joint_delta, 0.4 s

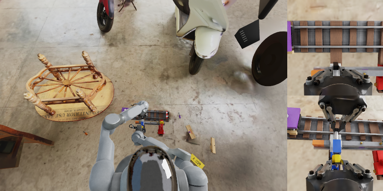R joints -37 85 -36 78 77 -21 74, 440 48 126, 50 -9 -86, -4 -100 8, 25. L joints -7 -83 80 -45 -147 40 -47, 534 42 126, -1 2 -100, -4 -100 -2, 14. Camera 46 17 1541, 47 1 -88, 0 -100 -1

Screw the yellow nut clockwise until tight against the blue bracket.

R463383537587542552310475 L500500500500500499500486
